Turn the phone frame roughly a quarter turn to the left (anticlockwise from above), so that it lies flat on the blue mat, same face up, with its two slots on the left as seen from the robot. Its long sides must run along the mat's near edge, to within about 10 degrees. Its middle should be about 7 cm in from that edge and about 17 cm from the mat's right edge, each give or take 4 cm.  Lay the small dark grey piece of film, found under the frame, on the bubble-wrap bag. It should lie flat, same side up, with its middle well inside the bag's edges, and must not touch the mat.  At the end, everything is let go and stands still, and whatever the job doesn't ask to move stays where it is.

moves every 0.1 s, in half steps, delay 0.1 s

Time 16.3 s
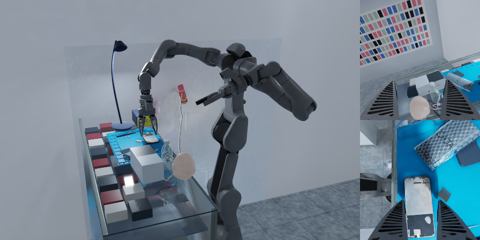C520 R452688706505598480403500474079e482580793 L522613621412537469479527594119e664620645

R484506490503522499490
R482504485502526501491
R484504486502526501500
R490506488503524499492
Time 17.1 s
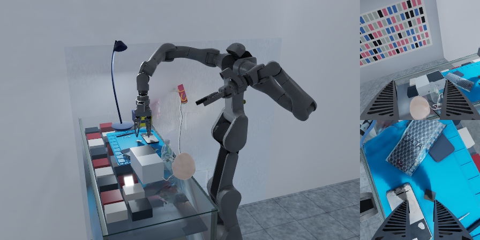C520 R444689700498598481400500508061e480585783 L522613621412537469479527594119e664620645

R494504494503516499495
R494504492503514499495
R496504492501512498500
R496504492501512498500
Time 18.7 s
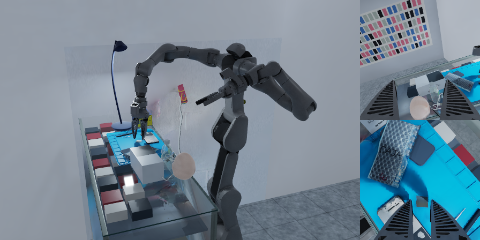C520 R439690697494598483405500531044e481584774 L522613621412537469479527594119e664620645

R502502494501506498500e501488485
R502502494501506498500e502484488
R491492488499506502500
R495494490
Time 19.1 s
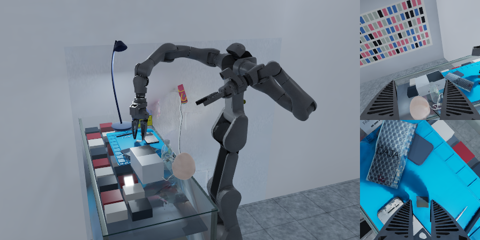C520 R439690696494599484406500535044e481583772 L522613621412537469479527594119e664620645

R501498496
R503498497
R503498497
R503498497
R503498497
hold
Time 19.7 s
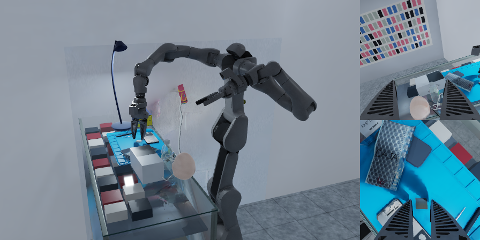C520 R438690695494598484407500536044e481583771 L522613621412537469479527594119e664620645

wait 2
R500502500
R500506500
R498508499
R498508499
R498508499500498500500
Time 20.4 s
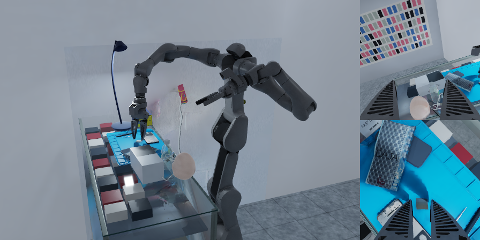C520 R438690695494598484407500537044e481583771 L522613621412537469479527594119e664620645

R498510499e501490496
R496510501e501490496
R494500492
R497504497
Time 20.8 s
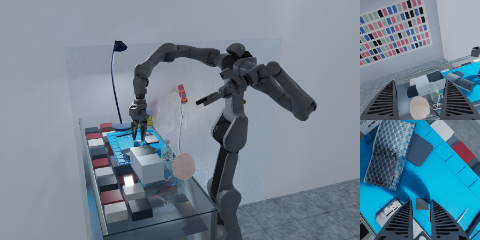C520 R438692695494599484407500536044e481582770 L522613621412537469479527594119e664620645

R498506499500498500500
R498508499
R496510501
R495510502
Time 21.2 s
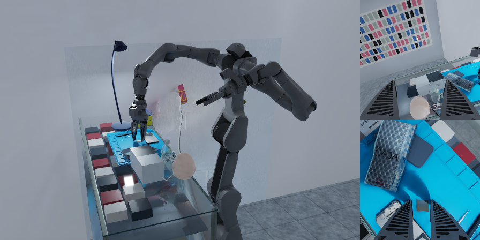C520 R438692695494598484406500535044e481582770 L522613621412537469479527594119e664620645

R497508503
R497506503
R497506503
R497506503
R497506503
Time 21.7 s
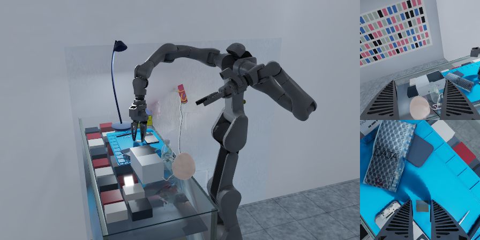C520 R438693695494599484406500535044e481583770 L522613621412537469479527594119e664620645

hold
hold
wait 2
R500500500500498500495
R500500500500498500495
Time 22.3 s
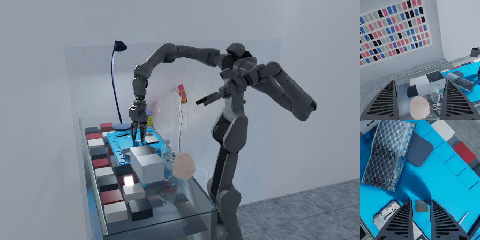C520 R438694695494599484406500535043e481583770 L522613621412537469479527594119e664620645

R500500500500500500494
R500500500500500500494
R500500500500500500494
R500500500500500500494
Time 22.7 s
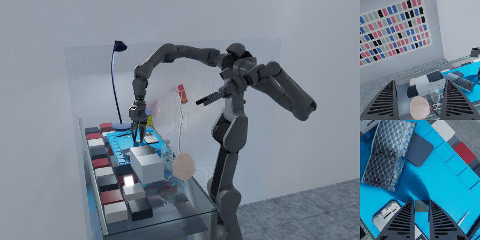C520 R438694695494598484406500534035e481583770 L522613621412537469479527594119e664620645

R500500500500500500494
R500498500500500500494
R500498500500500500494
R500500500500500500494
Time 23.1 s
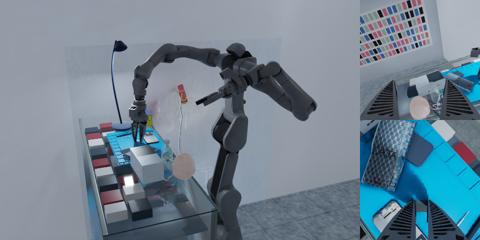C520 R438694695494599484406500534028e481583770 L522613621412537469479527594119e664620645

R500500500500500500495
R500500500500500500495
R500500500500500500507
hold
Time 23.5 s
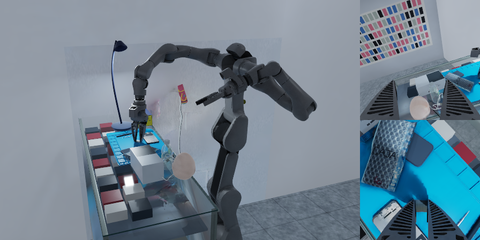C520 R438694695494599484406500534028e481583770 L522613621412537469479527594119e664620645

hold
hold
R500490500
R500482500
R503476499
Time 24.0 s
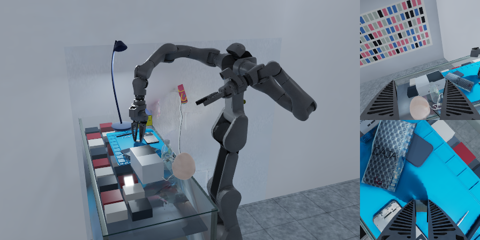C520 R437692695494598484406500534028e481582770 L522613621412537469479527594119e664620645

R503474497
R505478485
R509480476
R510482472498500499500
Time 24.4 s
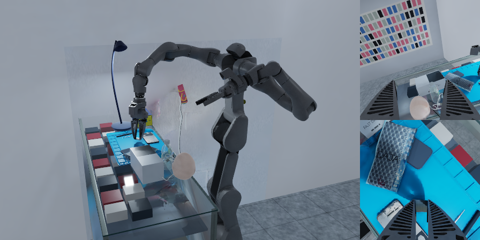C520 R438689693494599484406500534024e482580769 L522613621412537469479527594119e664620645

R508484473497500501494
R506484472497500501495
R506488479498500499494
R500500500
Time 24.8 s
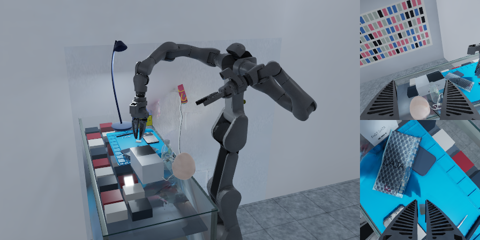C520 R439686688493598483406500534018e482580766 L522613621412537469479527594119e664620645

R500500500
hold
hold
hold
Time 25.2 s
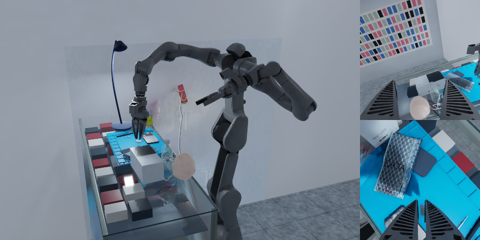C520 R439686688494598482406500534016e482580766 L522613621412537469479527594119e664620645

hold
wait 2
R501502504502498501528
R499506508502496501528
R500506511500494500515
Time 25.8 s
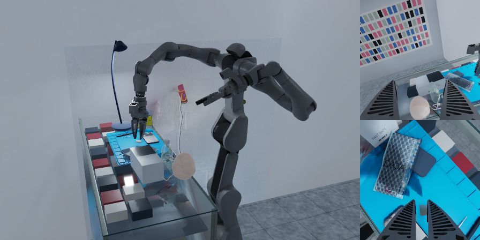C520 R439686689494598483406500534035e482580766 L522613621412537469479527594119e664620645

R499506508
R495504507500496500500
R495502507
R496502505
